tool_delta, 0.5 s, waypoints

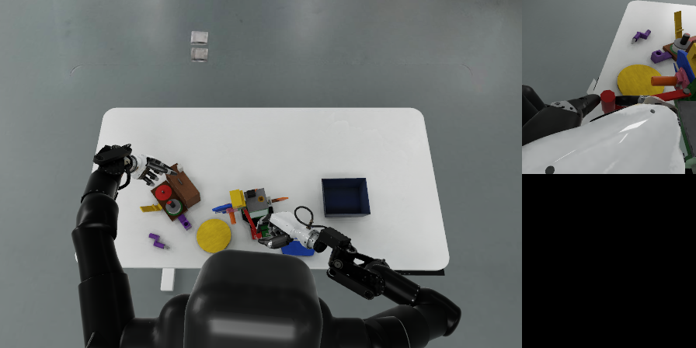R -27 1075 268, -84 49 -22, -24 2 97, 14, tips -19 119 200, -20 160 220, -32 110 174, -53 115 167, -72 125 156. L -297 1093 482, 86 50 6, -45 70 55, 46, tips 30 108 190, 32 188 200, 39 126 149, 60 131 142, 82 135 135. Camera 1221, -2 92 40, 100 2 0

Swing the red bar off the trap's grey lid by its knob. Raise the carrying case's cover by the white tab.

R504496507501501500486t500500500i500500500m500500500 L501499502501500500505t500500500i500499500
